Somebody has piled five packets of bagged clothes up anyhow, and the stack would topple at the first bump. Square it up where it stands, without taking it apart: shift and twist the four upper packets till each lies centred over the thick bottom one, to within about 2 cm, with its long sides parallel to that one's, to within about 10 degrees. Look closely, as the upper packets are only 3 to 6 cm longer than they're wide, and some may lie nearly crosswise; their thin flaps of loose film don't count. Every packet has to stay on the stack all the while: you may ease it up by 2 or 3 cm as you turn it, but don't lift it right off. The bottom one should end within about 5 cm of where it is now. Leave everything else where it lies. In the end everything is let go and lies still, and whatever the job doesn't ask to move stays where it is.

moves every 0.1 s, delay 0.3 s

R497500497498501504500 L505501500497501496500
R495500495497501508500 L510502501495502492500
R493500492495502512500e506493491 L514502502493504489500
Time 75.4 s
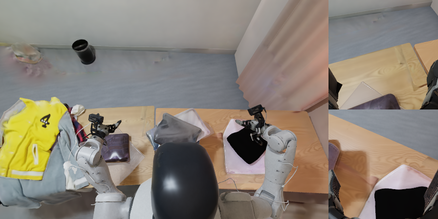C565 R615734349466557575591501541121e625736235 L422727345523526594597500476121e435756229

R492501491494503515500e508491488 L517504503491505486500
R492502490493503515500 L518503503490505485500e479495506
R491501490493503515500 L519503503490505485500e475493502
R491500490493503516500e503496490 L518506502489505487500
R491500490493503516500e504494488 L519506502489505486500
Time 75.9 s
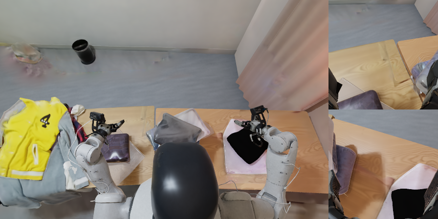C565 R611734346457554572590522537121e627735232 L428728345534532589594479472121e433755233

R493502490492503515500 L518503502490505485500e481493504
R492502491493503515500 L518503502490505485500e477492500
R491501491494504516500 L516507501489504486500
R491501491493504516500e500499488 L518506501489505485500
R490500491493503516500e502496487 L518504502490505485500e486493504
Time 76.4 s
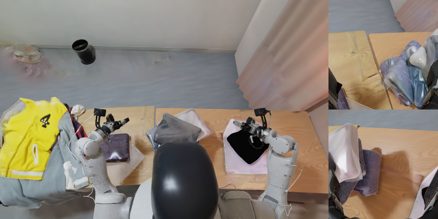C565 R605733341446548569581551529121e627734228 L438729346551537578581450471121e425753236

R492502492493502514500 L516503502491504486500e482492500
R495501495496501509500 L508506500493503493500
R496500496497502508500 L508505500494503493500
R496500496497502508500e500498492 L509502501494502492500e487493499
R495500496497501508500e502497491 L509502501495502493500e483491496
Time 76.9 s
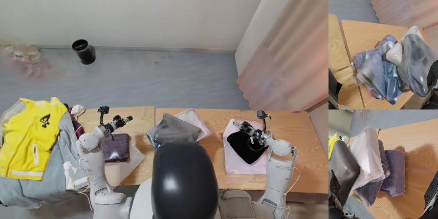C565 R600733338437539567566573518121e625736224 L446731346565536567564427476121e418750238

R497501496497501506500 L507505500495502495500
R499501498498501504500 L504505500497501496500
R498500498498501504500 L504502500497501496500e489494497
R497500497498502506500 L507501500496502494500e486492498
R496500497498502507500 L506505500495502495500
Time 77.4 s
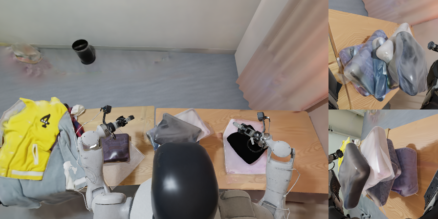C565 R598732336434534567556582513121e625736222 L450732346571533562554418481121e414747238

R498500498498501504500e502497495 L503504500497501497500
Re504494497
hold
hold
hold
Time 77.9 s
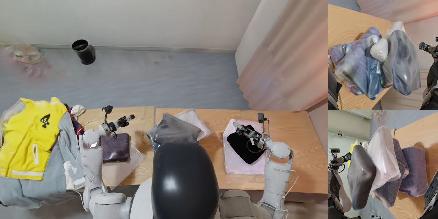C565 R597732335433531567549587509121e624737220 L452733346575531558548414484121e411746238

hold
R488501497500499500484 L509503500497503500486
R476502493499499500484 L517506499494505500486
R468506485496498501465 L522507499493507500467
R467508480494497502474 L523507499493508500475e487489512
R469508480494497502484 L523507500493507499484e485487511
